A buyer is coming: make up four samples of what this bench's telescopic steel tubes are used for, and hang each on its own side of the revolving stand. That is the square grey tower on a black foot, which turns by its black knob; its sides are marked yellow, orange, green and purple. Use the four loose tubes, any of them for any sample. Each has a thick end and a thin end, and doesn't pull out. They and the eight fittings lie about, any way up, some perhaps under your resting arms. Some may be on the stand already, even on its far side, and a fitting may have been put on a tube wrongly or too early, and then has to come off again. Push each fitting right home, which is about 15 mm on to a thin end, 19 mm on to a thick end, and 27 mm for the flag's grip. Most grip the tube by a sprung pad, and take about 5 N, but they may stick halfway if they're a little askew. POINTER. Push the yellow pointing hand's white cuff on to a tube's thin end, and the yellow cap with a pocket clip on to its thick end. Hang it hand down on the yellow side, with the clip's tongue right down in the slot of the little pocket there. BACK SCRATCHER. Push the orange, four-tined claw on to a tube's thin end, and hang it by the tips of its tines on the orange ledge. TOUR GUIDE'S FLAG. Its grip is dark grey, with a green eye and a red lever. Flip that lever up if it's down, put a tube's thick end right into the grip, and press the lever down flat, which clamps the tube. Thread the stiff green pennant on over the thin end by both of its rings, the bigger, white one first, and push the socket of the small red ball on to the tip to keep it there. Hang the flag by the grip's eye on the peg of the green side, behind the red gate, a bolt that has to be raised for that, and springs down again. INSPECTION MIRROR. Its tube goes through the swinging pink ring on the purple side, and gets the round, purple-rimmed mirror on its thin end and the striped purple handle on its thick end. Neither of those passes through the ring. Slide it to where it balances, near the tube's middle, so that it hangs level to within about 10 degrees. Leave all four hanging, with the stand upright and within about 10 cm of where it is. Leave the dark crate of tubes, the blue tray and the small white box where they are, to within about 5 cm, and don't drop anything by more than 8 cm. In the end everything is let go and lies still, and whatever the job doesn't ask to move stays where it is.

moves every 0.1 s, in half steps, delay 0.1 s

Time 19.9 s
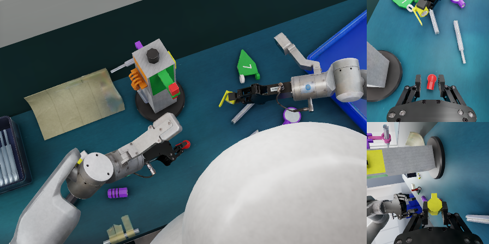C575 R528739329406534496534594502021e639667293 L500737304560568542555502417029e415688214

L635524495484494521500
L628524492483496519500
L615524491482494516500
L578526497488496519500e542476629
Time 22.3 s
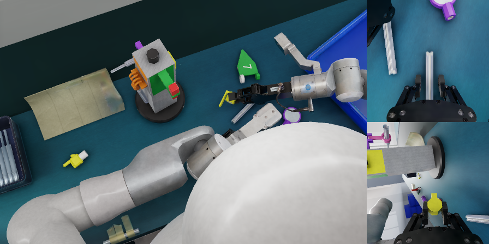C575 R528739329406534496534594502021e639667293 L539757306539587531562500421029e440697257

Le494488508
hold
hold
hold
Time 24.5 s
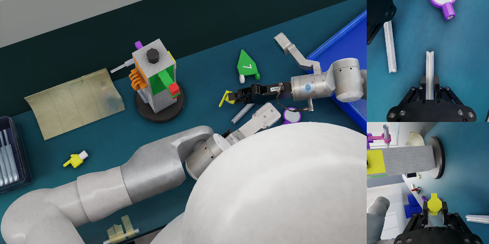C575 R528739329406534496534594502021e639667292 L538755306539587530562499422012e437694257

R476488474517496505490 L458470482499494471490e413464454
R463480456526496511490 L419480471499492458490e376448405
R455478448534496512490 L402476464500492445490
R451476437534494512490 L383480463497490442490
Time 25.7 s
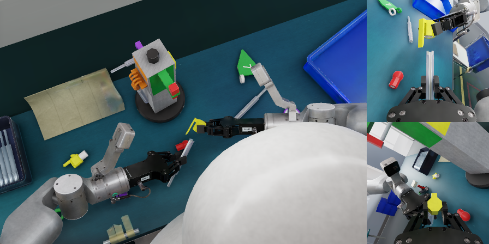C575 R508729308401515503515583553021e638673291 L500739294589528537546444431012e407676214

hold
hold
hold
hold
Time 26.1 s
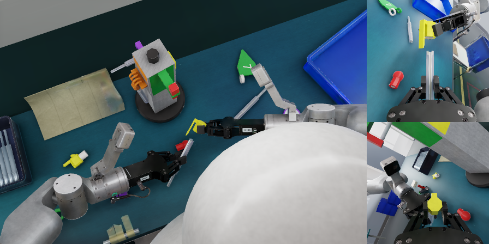C575 R508729308401515503515583553021e638674290 L500739294589528537546444431012e407676214

hold
R494502493499496497490
R488504486500494496490
R487504486502494496490
R489506484
R495504491
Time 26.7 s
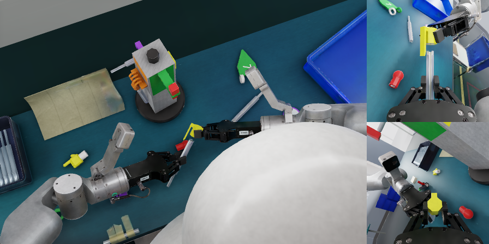C575 R506730305402518500515583554021e637675290 L500739294589528537546444431012e407676214

R497502497
hold
hold
hold
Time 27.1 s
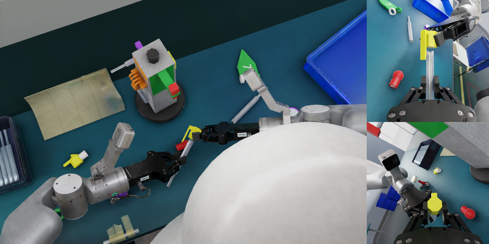C575 R506730304402518499515583554021e637676290 L500739294589528537546444431012e407676214

hold
R501504498
R500504496
R500504496
R498502495
R498504495
R498504495
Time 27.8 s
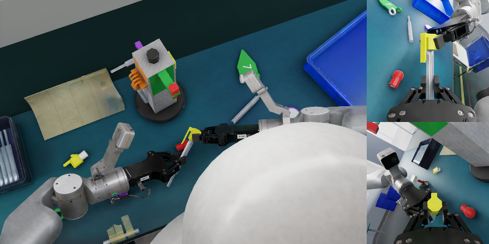C575 R505731303402518500515583554021e636677290 L500739294589528537546444431012e407676214

R497504497504494506490
R498504495506490511490
R499504497504494506490
R498506495504494506490
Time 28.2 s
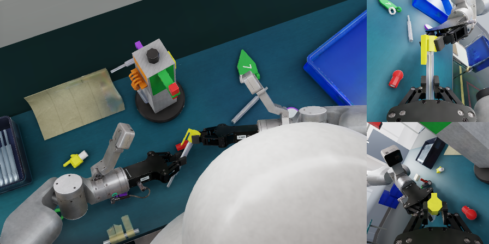C575 R505731303401513496509582557021e635678291 L500739294589528537546444431012e407676214

R497506492506490511490
R497508492502496505490 L501498503
R496506494498504495490 L502496505
R497506492495506491490 L504494506
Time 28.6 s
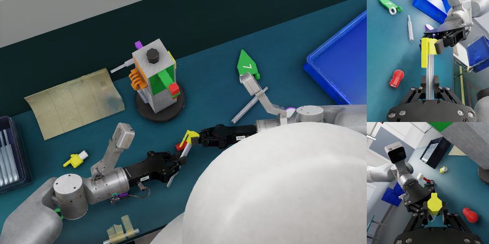C575 R504732302401510494504581559021e634680291 L500740294589528537547444432012e407676214

R500504491493506491490 L506492507
R498506488493506491490 L506492507
R498504488495504491490 L506490507
R500504491494504493490 L506492507
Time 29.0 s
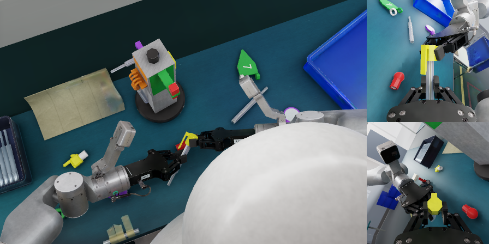C575 R504733301401516498512582556021e635679290 L500739295588528537547444432012e407676214

R501502494 L505492504
R501502494 L503492503
R501500494 L503492503
R501500494 L503492503
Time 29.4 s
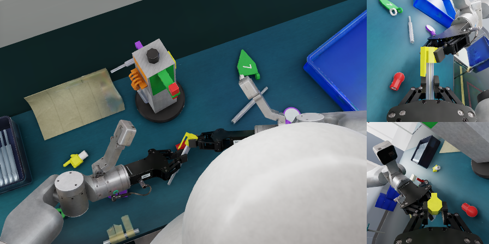C575 R504733301402518500515583554021e635679290 L500739295588529537547444432012e407677215

R501500494 L503492503
R501502494 L503494503
R501502494 L503494503
R501502494 L503494503
R501502494 L503494503503500499524
R500502496 L503494503503500499524
R499500497 L501496503500500500519
L499500502500498500505
hold
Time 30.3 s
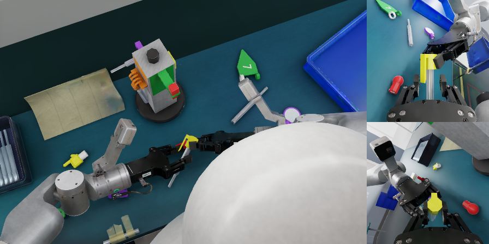C575 R504734300402519499515583553021e635679290 L501738296589528537546444431034e407677215

R498498504 L500504496
L500504496
L499502497
hold
L476494490
L452486479
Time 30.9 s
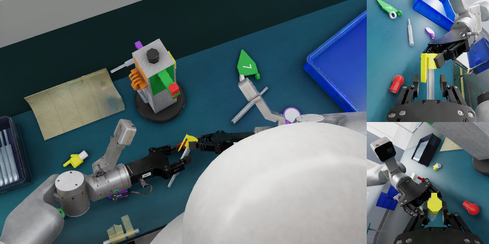C575 R504734300402518499515583553021e635679290 L500738295589528537546444431035e407676214

L435490483499502508500
L432492490500502515500
L414504502500506535500
L396516509497510551500
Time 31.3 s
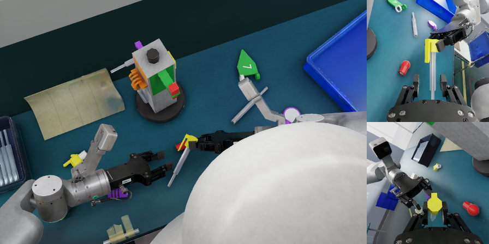C575 R504734300402518499515583554021e635679290 L488737291586536535550447431035e404669209

L380514520501510559500
L376514520500512561500
L376514520499512563500e497486497
L376514520499512563500e499496502
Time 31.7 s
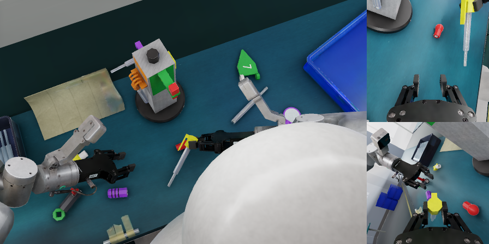C575 R504734300402518499515583554021e635679290 L460744294561575525562474426035e403661207

L392514514498510556500
L402512514498510549500
L426506514499508537500
L448506510499504528500
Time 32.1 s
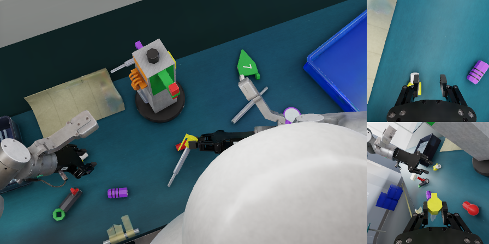C575 R504734300402518499515583554021e635679290 L441747295534592521562494422035e402661208

L473502506500502515500
L497498503
hold
hold
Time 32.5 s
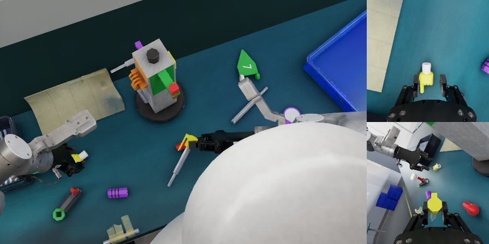C575 R504734300402518499515583554021e635679290 L436748296526595520562500421035e402661210

hold
L502520510
L507540518
L513548514
L514546508
L507528503
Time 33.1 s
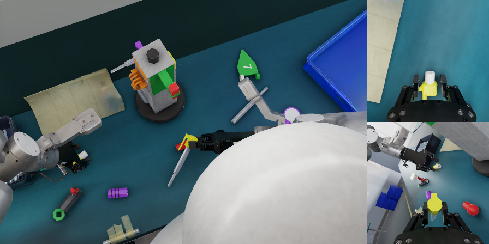C575 R504734300402518499515583554021e635679290 L437754299525595521562501421035e403664213

L503512499
hold
hold
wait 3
L500500500501502498465
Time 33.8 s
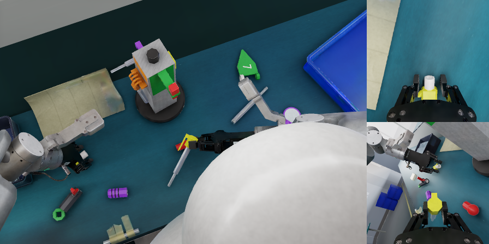C575 R504734300402518499515583554021e635679290 L438757299525595520562500421035e403665214

L500500500501502498465
L499500497498500499478
L498500499498500499486
L500500500500500500486
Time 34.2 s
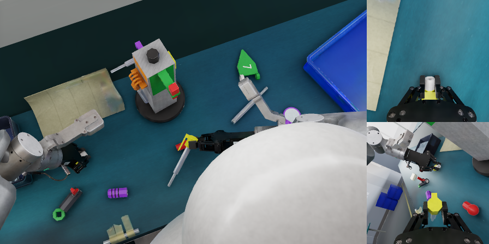C575 R504734300402518499515583554021e635679290 L438757299526594520561499421015e403665215

L500500500500500500486
hold
hold
hold
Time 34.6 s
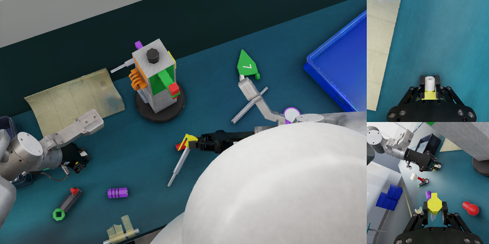C575 R504734300402518499515583554021e635679290 L438757299526594520561500421015e403665214

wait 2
R500498500 L504478500
R502496501502500501490 L506456501501500498490
R507486509509500504490 L538454503505502485490
R511476516514502508490 L565466502505504474490
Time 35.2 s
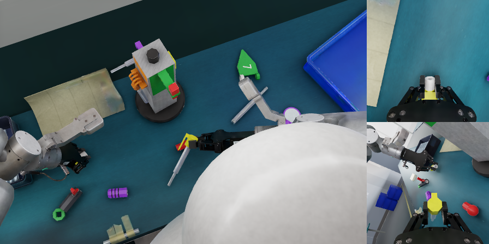C575 R504733300402518500515582555021e636678290 L440752299529594519561498421015e403664214

R518464525519504512490 L599474497506508461490
R521458527522504514490 L621472493507508453490
R524456530525504513490 L630474491506508450490
R522454529525504513490 L630474491507510449490e513544501
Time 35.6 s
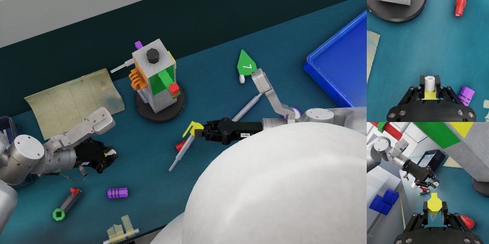C575 R507725306400508505509574566021e638675289 L461746298556580521554484418016e403666212

R523458527522504514490 L623476492505508452490e515552505
R520462524520504513490 L616480489503506453490
R517476521515504506490 L588484492504506465490
R512482514511502505490 L561490494503504477490
